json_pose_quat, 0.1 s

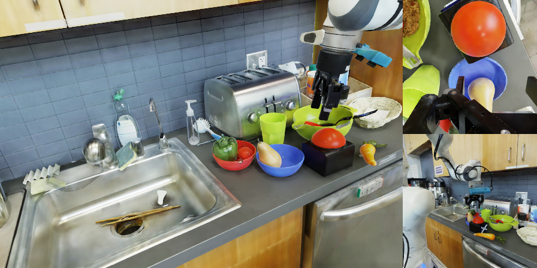R 455 30 180, 11 14 -98, -84 55 -1, 76. Camera -25 587 481, 83 -36 -43, -45 -89 -12
{"arm": {"position": [0.455, 0.030, 0.180], "rotation": [0.083, -0.475, 0.875, 0.037], "gripper": 0.076}}

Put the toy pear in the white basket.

{"arm": {"position": [0.485, 0.060, 0.171], "rotation": [0.110, -0.536, 0.835, 0.055]}}
